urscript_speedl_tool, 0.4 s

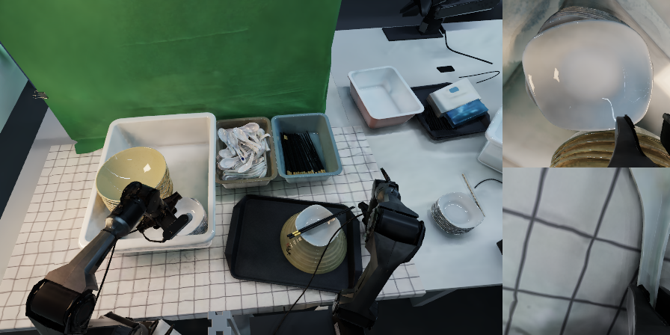R 376 972 408, 8 99 -14, 39 -16 -91, 12. L -275 830 397, -1 98 22, -71 14 -69, 28. Camera 990, -2 82 57, 100 3 0

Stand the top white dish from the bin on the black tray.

speedl(in_tool([0.000, 0.000, 0.000, -0.01, 0.01, -0.01]), a=5) # right
rq_move(255) # right
speedl(in_tool([0.001, 0.001, 0.001, -0.01, 0.00, 0.01]), a=5) # left
rq_move(182) # left
